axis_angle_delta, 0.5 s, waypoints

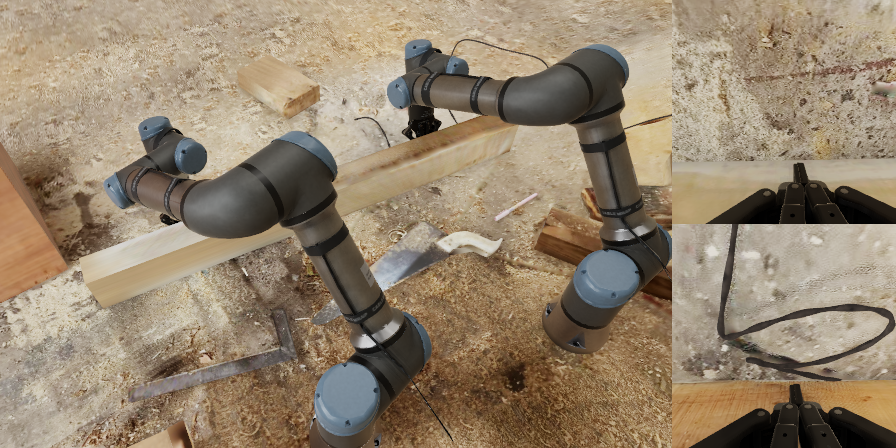R 654 -271 45, -28 -1 -96, 3 -100 0, 0. L 634 450 42, -29 -1 -96, 3 -100 0, 0. Camera -339 482 1147, 58 -27 -77, -42 -91 0

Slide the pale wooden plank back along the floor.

right position: -1.2 0.1 0.3; rotation: -0.08 1.00 -0.02 0.1
left position: -1.1 0.0 0.6; rotation: -0.03 -1.00 0.00 0.4; gripper: 0.0
